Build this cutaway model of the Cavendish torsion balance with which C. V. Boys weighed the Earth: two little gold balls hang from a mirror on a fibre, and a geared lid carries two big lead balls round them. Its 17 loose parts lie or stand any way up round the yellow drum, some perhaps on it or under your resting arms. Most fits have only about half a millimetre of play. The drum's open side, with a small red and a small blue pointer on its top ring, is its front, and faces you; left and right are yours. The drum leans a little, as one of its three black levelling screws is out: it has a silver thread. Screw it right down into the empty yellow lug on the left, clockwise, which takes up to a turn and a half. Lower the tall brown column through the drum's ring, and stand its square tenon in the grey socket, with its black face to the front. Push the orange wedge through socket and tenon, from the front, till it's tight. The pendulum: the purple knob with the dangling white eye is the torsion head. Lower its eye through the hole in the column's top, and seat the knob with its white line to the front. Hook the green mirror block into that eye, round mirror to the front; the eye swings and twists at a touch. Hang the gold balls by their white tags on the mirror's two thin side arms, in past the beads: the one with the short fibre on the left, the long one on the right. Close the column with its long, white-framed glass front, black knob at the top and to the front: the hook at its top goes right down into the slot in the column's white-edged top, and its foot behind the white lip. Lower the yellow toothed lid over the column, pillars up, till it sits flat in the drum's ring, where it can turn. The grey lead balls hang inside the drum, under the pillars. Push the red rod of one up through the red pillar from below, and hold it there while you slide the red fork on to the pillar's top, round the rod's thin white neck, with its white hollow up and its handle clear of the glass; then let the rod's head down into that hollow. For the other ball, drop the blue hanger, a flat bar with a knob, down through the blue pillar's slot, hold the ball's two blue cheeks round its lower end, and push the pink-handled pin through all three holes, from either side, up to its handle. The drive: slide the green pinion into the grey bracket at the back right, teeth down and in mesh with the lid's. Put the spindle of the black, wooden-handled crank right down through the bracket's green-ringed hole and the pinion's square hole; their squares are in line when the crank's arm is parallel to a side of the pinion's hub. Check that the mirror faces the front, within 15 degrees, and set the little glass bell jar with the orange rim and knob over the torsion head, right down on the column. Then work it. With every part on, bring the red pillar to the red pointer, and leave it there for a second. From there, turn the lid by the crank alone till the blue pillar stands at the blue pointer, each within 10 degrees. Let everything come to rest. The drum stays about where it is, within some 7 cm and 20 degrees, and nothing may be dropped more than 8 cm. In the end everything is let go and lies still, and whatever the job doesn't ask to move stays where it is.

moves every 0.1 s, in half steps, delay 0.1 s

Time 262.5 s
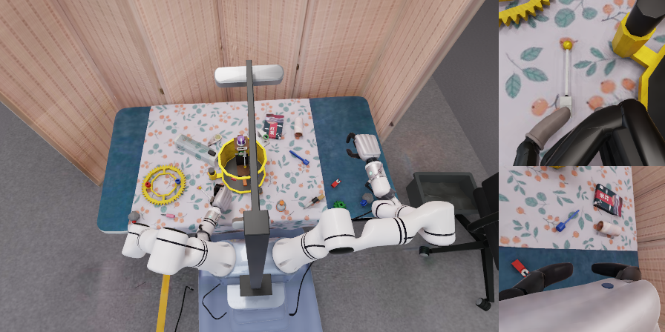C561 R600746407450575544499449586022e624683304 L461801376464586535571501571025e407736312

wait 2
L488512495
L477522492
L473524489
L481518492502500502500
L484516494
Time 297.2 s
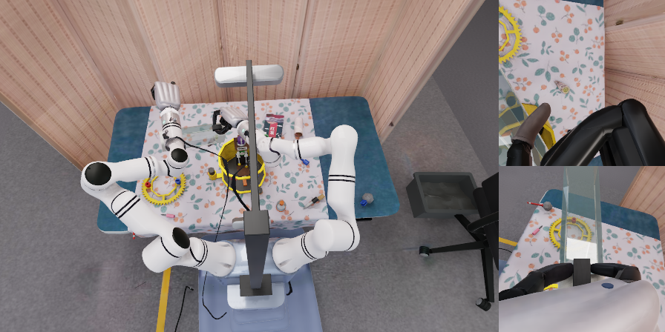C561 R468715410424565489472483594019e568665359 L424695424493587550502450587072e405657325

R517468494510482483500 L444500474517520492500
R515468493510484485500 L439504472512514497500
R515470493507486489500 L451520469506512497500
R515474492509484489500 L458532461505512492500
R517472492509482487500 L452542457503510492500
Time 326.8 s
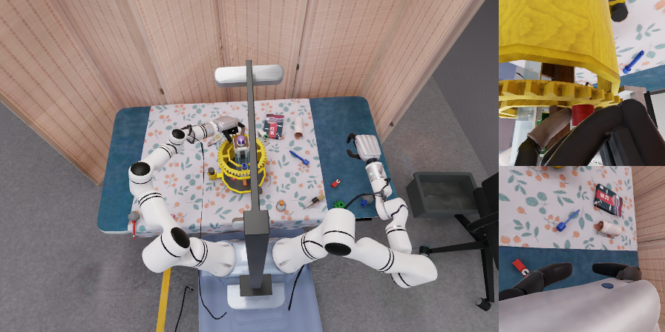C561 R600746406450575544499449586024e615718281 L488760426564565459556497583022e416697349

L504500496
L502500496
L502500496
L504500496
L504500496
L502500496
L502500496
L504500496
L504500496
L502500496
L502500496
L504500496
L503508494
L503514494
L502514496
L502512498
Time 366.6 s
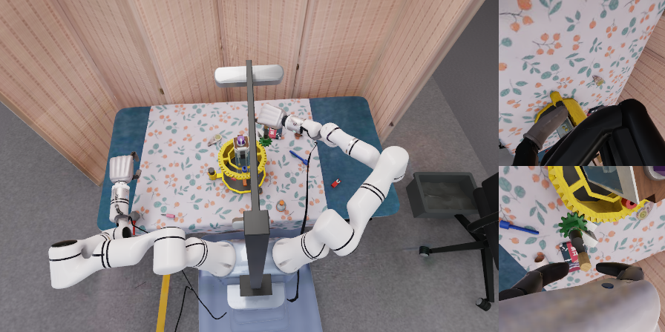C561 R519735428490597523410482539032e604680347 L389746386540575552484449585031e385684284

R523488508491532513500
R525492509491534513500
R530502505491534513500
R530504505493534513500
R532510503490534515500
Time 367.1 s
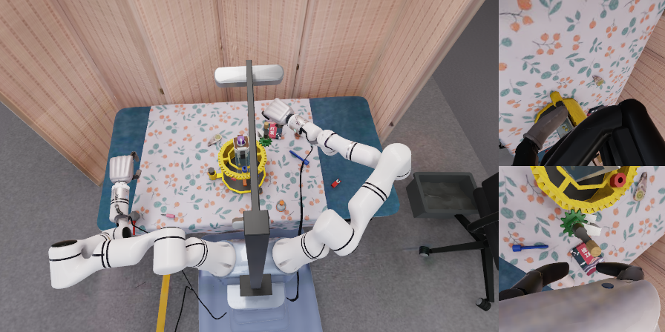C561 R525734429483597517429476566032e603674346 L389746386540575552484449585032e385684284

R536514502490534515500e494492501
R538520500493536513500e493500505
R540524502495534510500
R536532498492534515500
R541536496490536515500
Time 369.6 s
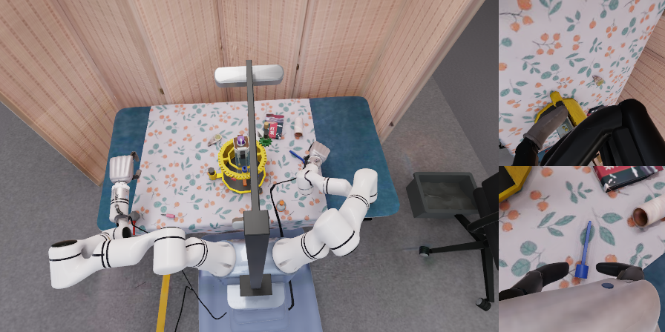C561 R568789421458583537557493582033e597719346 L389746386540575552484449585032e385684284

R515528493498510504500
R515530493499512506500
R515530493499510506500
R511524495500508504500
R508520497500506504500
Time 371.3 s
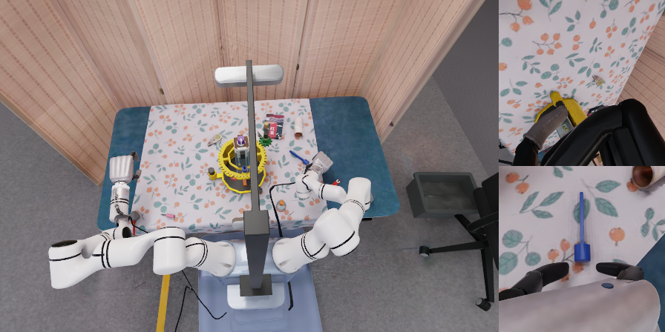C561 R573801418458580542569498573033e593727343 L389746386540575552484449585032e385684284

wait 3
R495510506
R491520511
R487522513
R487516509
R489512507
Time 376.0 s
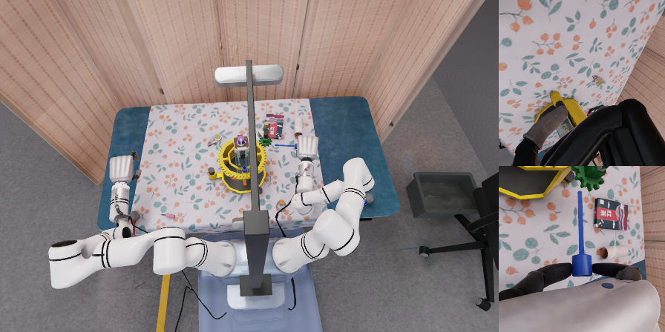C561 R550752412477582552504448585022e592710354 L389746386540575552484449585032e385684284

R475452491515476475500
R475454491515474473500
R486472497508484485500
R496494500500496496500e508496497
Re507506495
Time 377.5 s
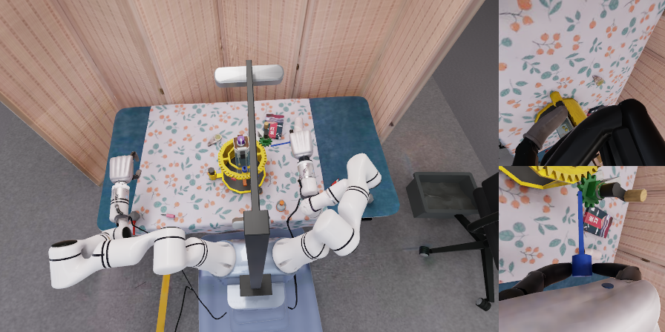C561 R544740410484579559473439575022e595703354 L389746386540575552484449585032e385684284

R476474496513476475500e514466497
R476476496513476473500e515468495
R476478496513476475500
R476480496513476473500
R474480495513476471500
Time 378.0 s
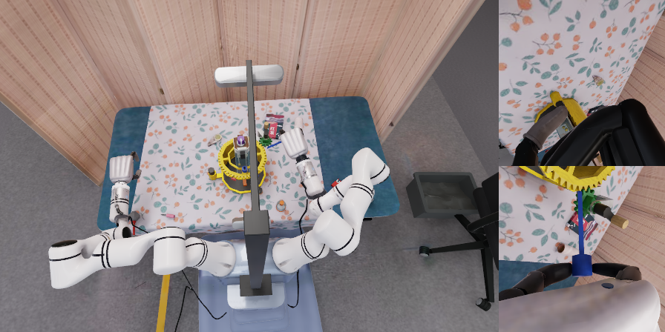C561 R537734409487575565444441558022e596693354 L389746386540575552484449585032e385684284

R473480493513476471500
R471480491513474473500
R469484489511474473500
R469486489511476471500
R463486486511474471500
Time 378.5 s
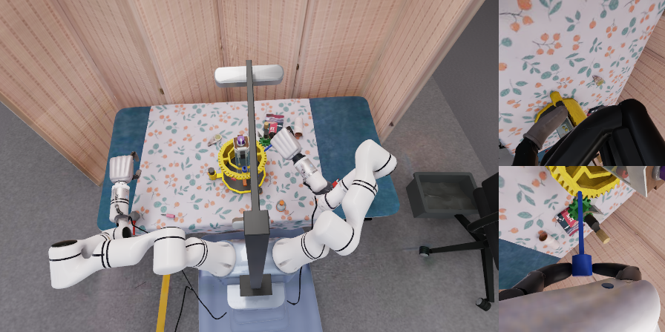C561 R528729406490571570420453536022e595680354 L389746386540575552484449585032e385684284

R460488482511474473500
R456492481511474473500
R452494479509474473500
R446494478509474473500
R442496476511472473500
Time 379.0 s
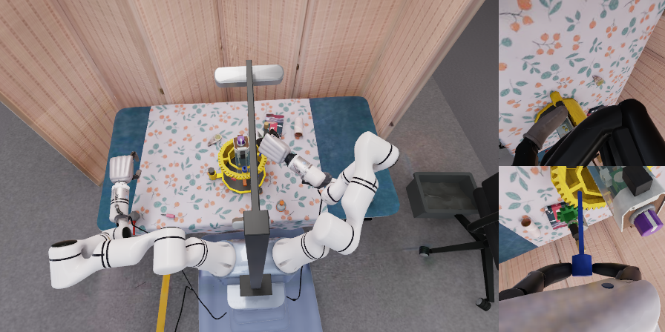C561 R515727401489567574405472512022e590667353 L389746386540575552484449585032e385684284

R439498472509474475500
R438500473509476475500
R456498481506482484500
R462500482503486488500
R461502484503488486500
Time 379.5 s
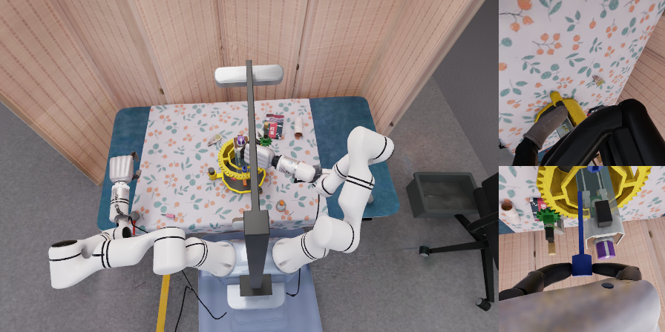C561 R502728395487565575401490491022e583659352 L389746386540575552484449585032e385684284

R462502480503488488500
R469502485503490492500
R479502490503492494500
R488508497
R496514500
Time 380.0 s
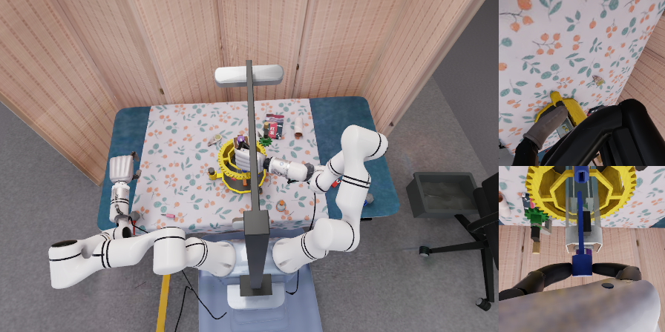C561 R495729391485564575401497483022e578657353 L389746386540575552484449585032e385684284

R498514500
R500514502
R502514504
R502516504
R502512504
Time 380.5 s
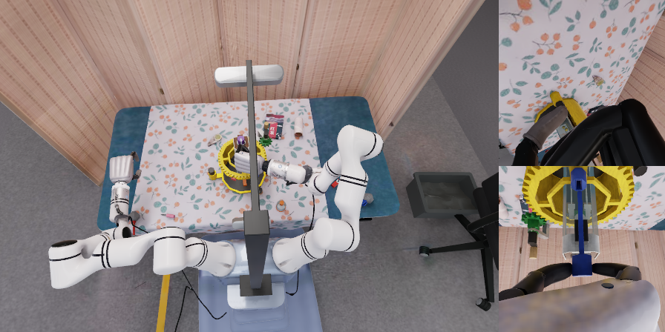C561 R494733391485564575402497483022e577660355 L389746386540575552484449585032e385684284

R502506502
R504500504
R504500504
R504500502
R504500502
R504500502
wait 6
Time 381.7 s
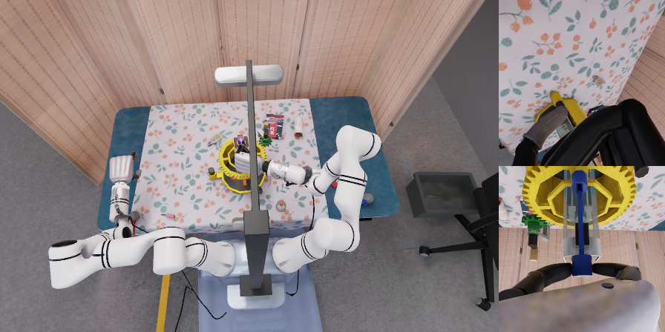C561 R495733391485564575401497483022e577662356 L389746386540575552484449585032e385684284

hold
R498508500498502498500
R498514500498506498500
R496510498
R494508495
R496510500
R498510500
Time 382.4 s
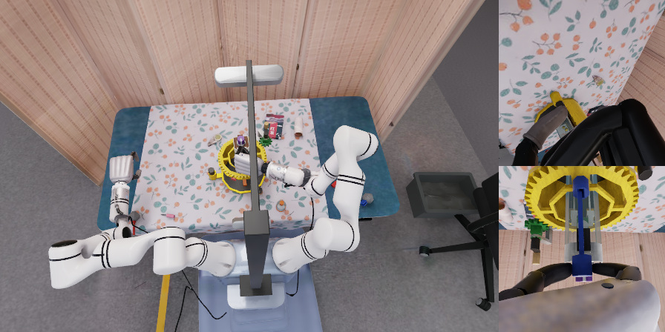C561 R495736391488565575401498486022e576664357 L389746386540575552484449585032e385684284

R498510502
R500514502
R500514500
R500508500
R500504500
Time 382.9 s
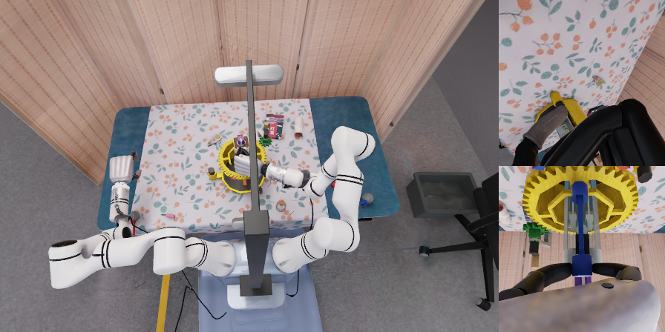C561 R494738391487564575401498486022e575668359 L389746386540575552484449585032e385684284

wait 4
R502526500
R502550500
R502560500
R502554500498502500500
R502540500
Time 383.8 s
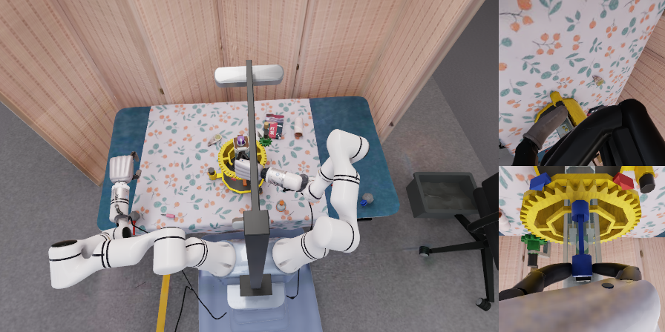C561 R494748391488564576401497486022e574676362 L389746386540575552484449585032e385684284

R502532500
R502528500
R502524500
R502520500500502500500
R502518500
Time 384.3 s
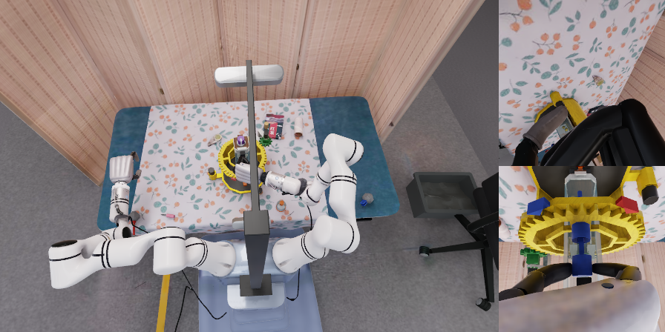C561 R494754391488564576401497487022e573683363 L389746386540575552484449585032e385684284

R502518500
R502520500
R504522500
R504518500
R502508500
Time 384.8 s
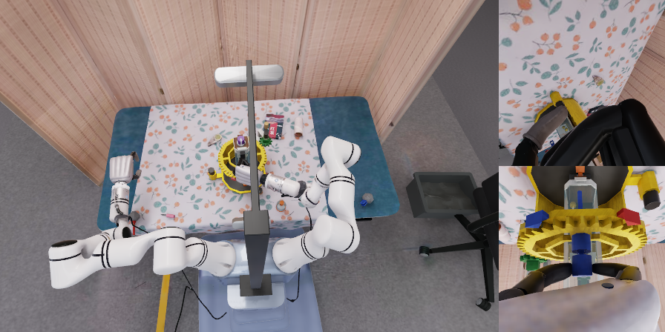C561 R494758391488564576401497487022e573687364 L389746386540575552484449585032e385684284

R502504500
R502504500
R502504500
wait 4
R502502502500500500519
R502502502500500500519
R500500500500500498508
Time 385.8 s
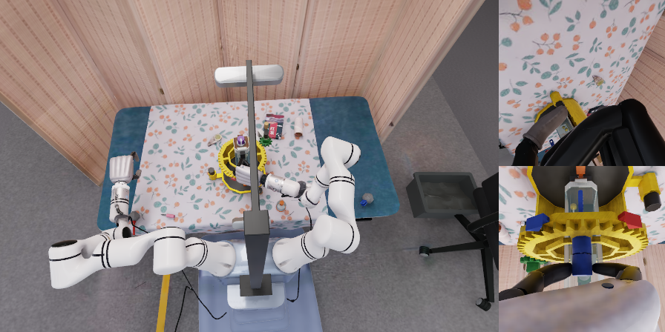C561 R495759391489565576401498487028e573687364 L389746386540575552484449585032e385684284

R496496498
R496494498
R496494500
R496494500
R496494500
R496494500
R496494500
R496496498
R496496500
R498498500
R498498500
hold
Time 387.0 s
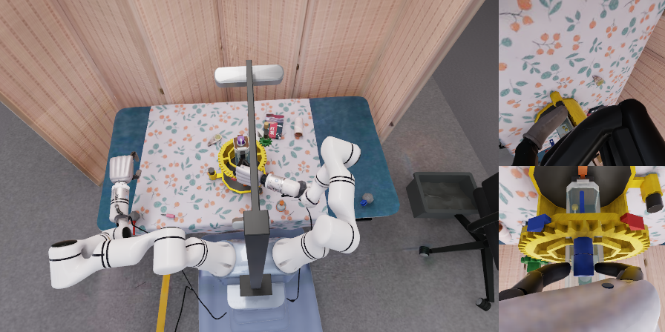C561 R495759391489565576401498487029e573686364 L389746386540575552484449585032e385684284

hold
R502482480500500502532
R504466462500500502532
R525458468495508508515
R548454483491516513505
R539470492493512511500
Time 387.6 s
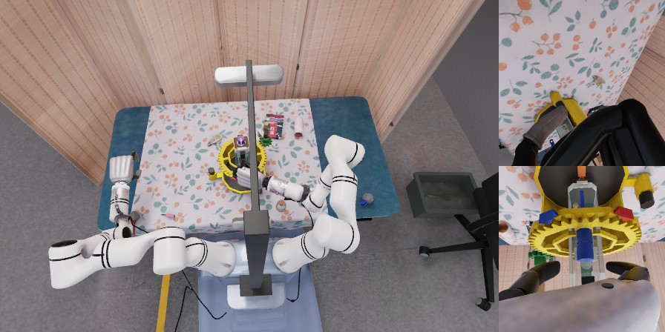C561 R498752385489566574401494490057e576684363 L389746386540575552484449585032e385684284

R544480507493514513500
R561484516488520517500
R553486516491516513500
R553490514491516513500
R565490517490520519500
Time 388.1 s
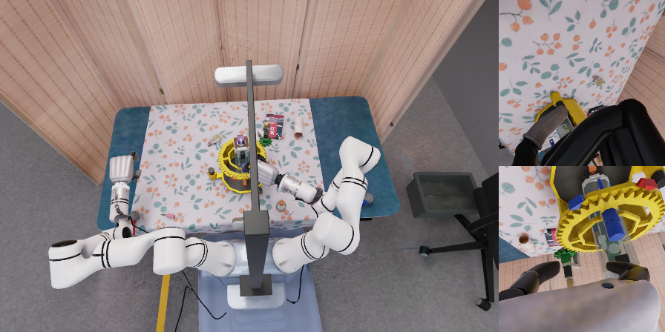C561 R511746387489571569402479506057e588684359 L389746386540575552484449585032e385684284

R553494516493518513500
R553496514493518513500
R563494513488522519500
R551498511493518511500
R551498509493518513500
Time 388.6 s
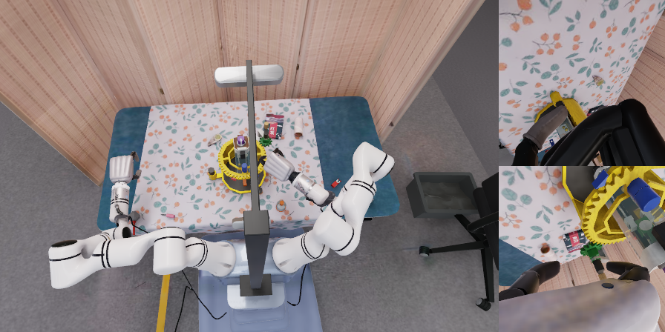C561 R525745391491575565409468525057e597686354 L389746386540575552484449585032e385684284

R562500506488522521500
R548500507493518511500
R548502505493518511500
R562504504490524519500
R572506505490528521500
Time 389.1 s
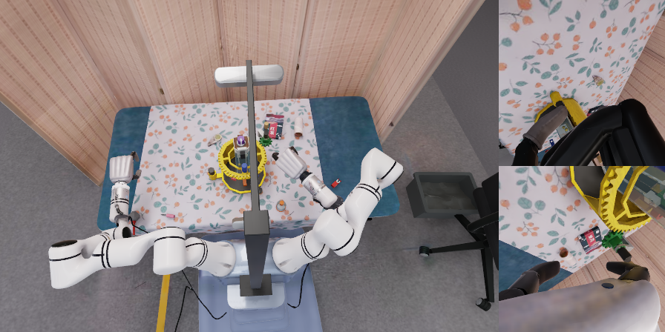C561 R539745392489580559421457544057e603689349 L389746386540575552484449585032e385684284

R568510503488528521500
R566512501488528521500
R564512501490530523500
R562514500490530523500
R560516500490530523500
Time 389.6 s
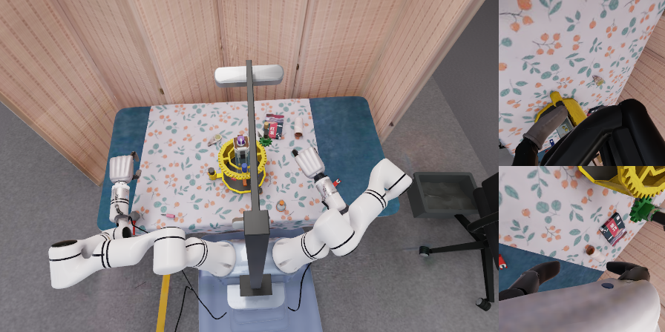C561 R556749393487584553445449566057e610694342 L389746386540575552484449585032e385684284

R558516500490530521500
R558518500490530521500
R552516501492526521500e519516470
R544514501494522517500e517512472
R536512502495518514500
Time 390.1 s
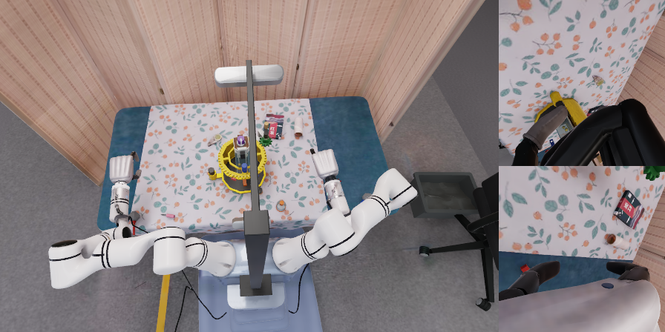C561 R569753393483585550473447581057e614698336 L389746386540575552484449585033e385684284

R520506502497512508500
R518504502498510504500
R518504500497510508500
R520504500497510508500
R518504500499508506500
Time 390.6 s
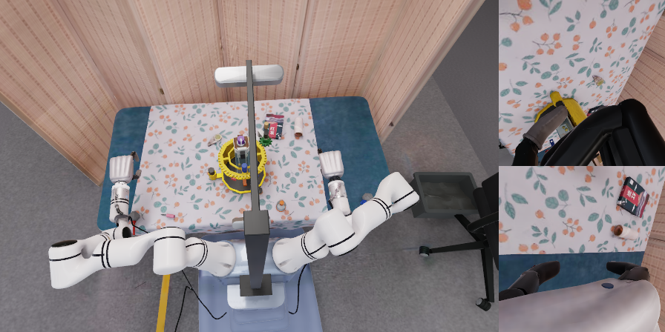C561 R574755393482585549484449584057e615699334 L389746386540575552484449585033e385684284

R516504500499508506500
R516504502498508504500
R516502502498508504500
R510500501500504504500e508500485
R506500501e507502487
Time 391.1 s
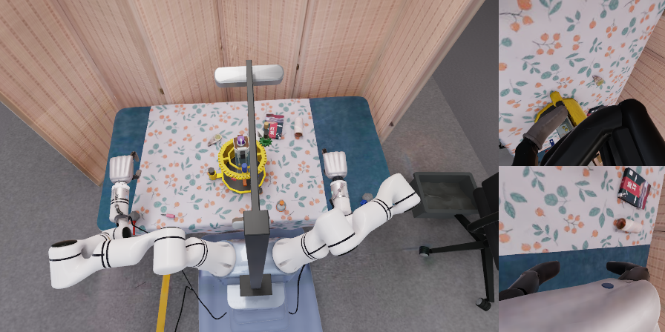C561 R578755393481585549491449586057e616699333 L389746386540575552484449585033e385684284

hold
hold
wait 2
R526508501497514510500
R550514501494526519500
R562516498492530523500
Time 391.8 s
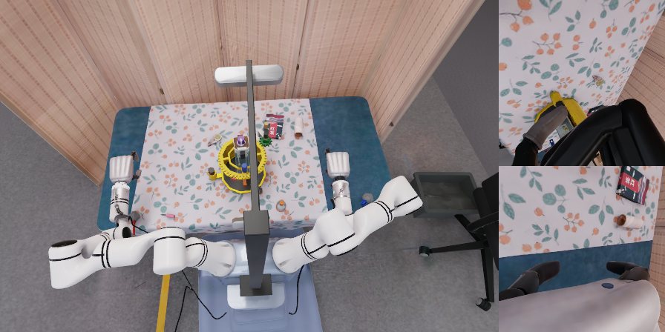C561 R583757393479585548503451587057e618699330 L389746386540575552484449585033e385684284

R564514499494528523500
R565512497494528521500
R567512497492528521500
R565510495494528521500
R565508491494528521500
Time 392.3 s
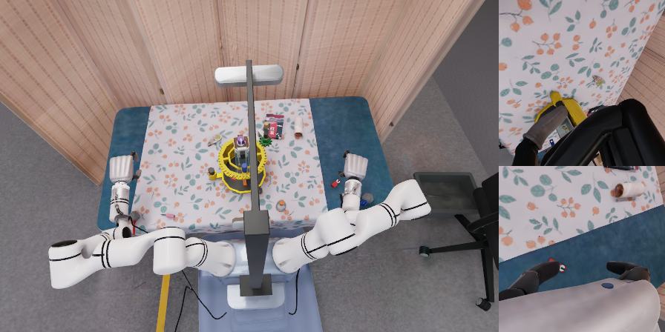C561 R600760393473582550536460585057e620695325 L389746386540575552484449585033e385684284

R562512486494528521500
R560514484494530519500
R542530478491532513500
R529540475489534507500
R513538475491530507500 L512520481493502509500
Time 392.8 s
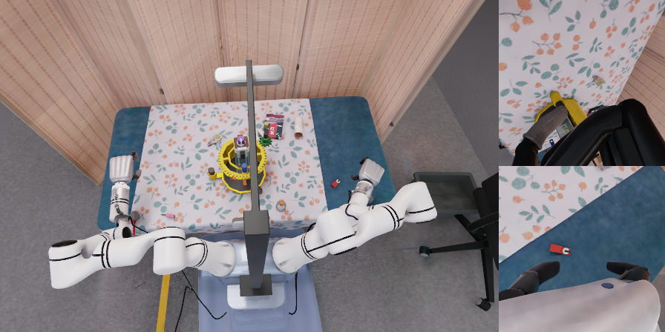C561 R614767387476582552564473572057e621694323 L389746386540575552484449585033e385684284

R510528477491526507500 L524542464488502519500
R510522479493522505500 L524544460488502517500
R506518477493522505500 L524542462488502515500
R509520473491526505500 L526546460488502519500
R507516475494524503500 L526544462488502515500
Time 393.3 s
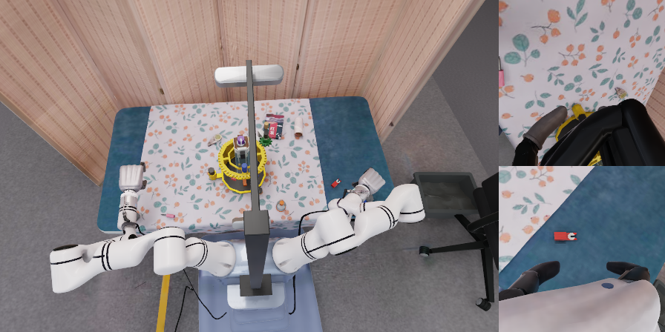C561 R617773381484585550580482557057e619702325 L395758376526587542495458591033e386687282

R508518477494522503500 L526542460488502515500
R511522475491524505500 L526544459486502519500
R510520477491522505500 L528542463488502515500
R510522477491522505500 L526544462488502515500
R513524475492526503500 L526548459486502519500
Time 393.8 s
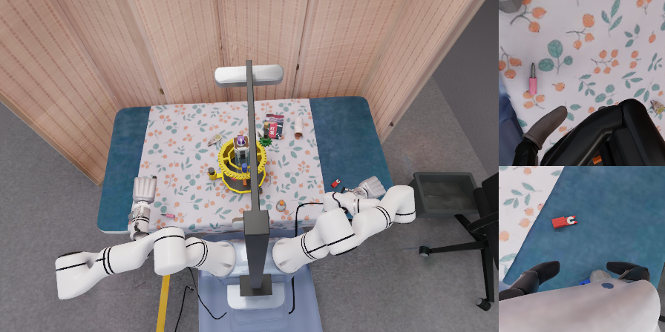C561 R619778375490587548590488542057e617708327 L401768367513594532503468595033e386693279

R512522479492524503500 L526542462488502515500
R510522479491522505500 L526542462488500515500
R512524477491524505500 L526546459488502519500
R512524477492522503500 L528544461489500513500
R512524477494524503500 L524544462488500517500
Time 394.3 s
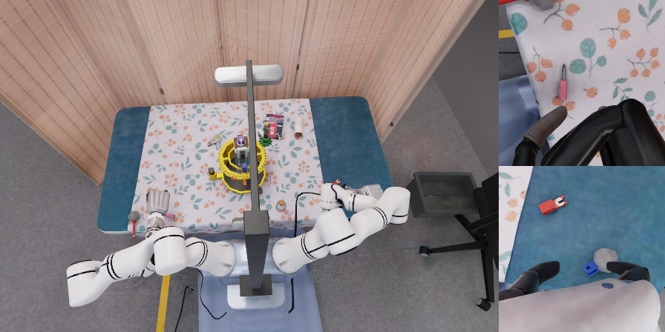C561 R623784369497591542598494520058e615713328 L408781356495598519511482598033e389705274

R512524477491524505500e490500517 L524544462488502517500
R510522479491522505500e492494519 L524544462489500513500
R507510491496512502500 L514524479493500509500
R503510490498510502500 L512518483495500508500
R503512488496510502500 L510520481493500509500
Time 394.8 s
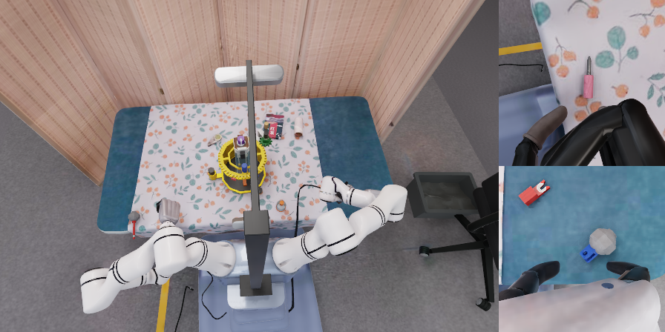C561 R626789364501593538600498504058e613713330 L413789349482598511515492599033e393714271

R503512488496510502500e496490516 L512522481493500507500
R503510492496508502500e496486518 L508518485495498506500
R505506494496506502500 L505514486498500504500
R503506494 L505512488498500504500
R503506494498504502500 L503510490497500506500
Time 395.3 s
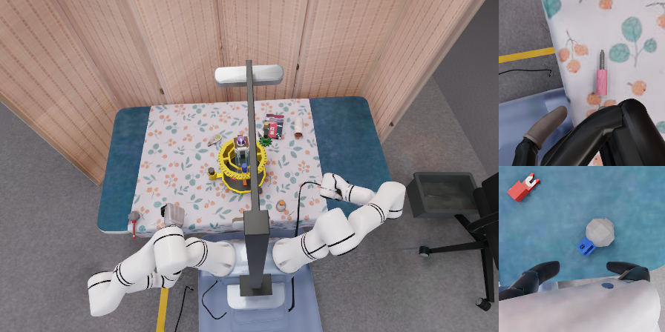C561 R627791362502593536600499497058e612712333 L415794345477597507516497599033e396719270

R503506492496506502500e497488514 L505510490
R501506494498506502500e496486518 L503510490498498504500
R502504498 L503506492
R502502496 L501504494
hold
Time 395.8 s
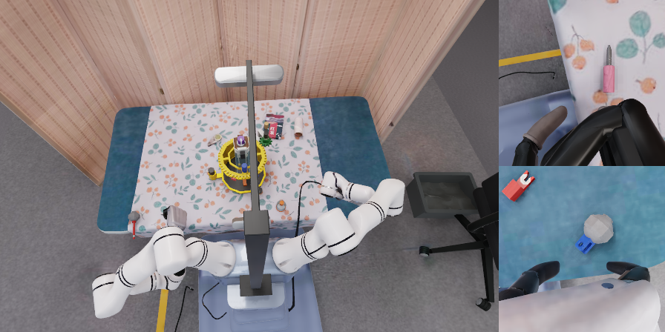C561 R628792361502594535600500493058e612711334 L417796343474597505516499599033e398721269

hold
hold
hold
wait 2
R514516522 L494514523498502502500
R526528541 L487528543
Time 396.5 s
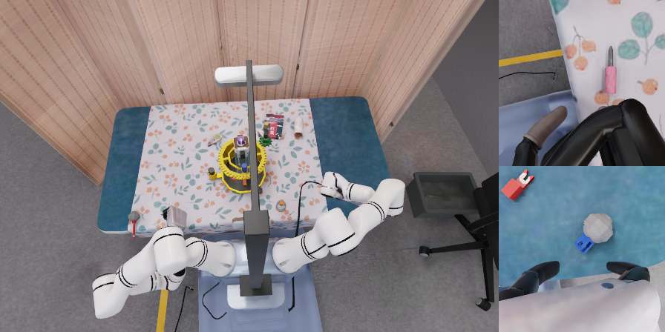C561 R629793362502594534600500493058e612711334 L415797344473596504515500599033e398722270

R522524538500500500500 L494524542
R515522530 L497522530
R513522528 L495524526
R513520528 L496522524
R512516521 L498518520
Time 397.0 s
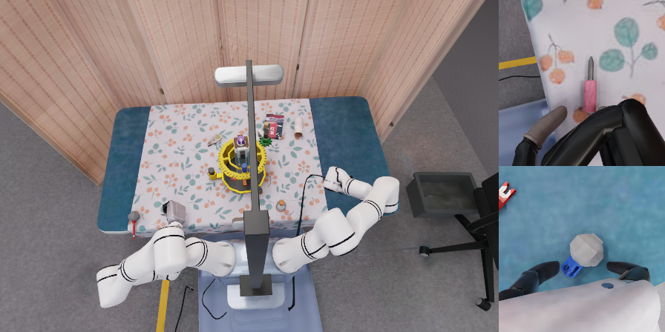C561 R634799370502594534600500493058e609713337 L413803352473596504516500599033e397725276

R508512517 L500514516
R503512512 L501514508
R499514508 L502514504
R499514506 L502514502
R499514506 L502512504
